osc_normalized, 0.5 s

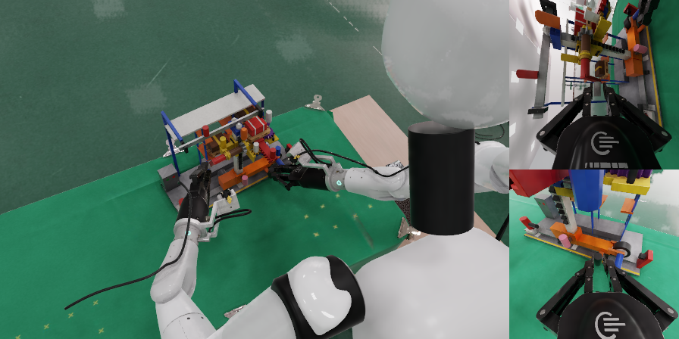R 557 -31 55, 72 41 -56, 50 -87 -1, 21. L 568 178 185, 83 -47 -30, -36 -4 -93, 25. Camera -133 351 1196, 52 -24 -82, -42 -91 0

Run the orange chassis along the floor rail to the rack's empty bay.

[0.004, -0.044, -0.001, 0.000, 0.000, 0.000, 0.59, 0.003, 0.005, -0.010, 0.000, 0.000, 0.000, 0.51]
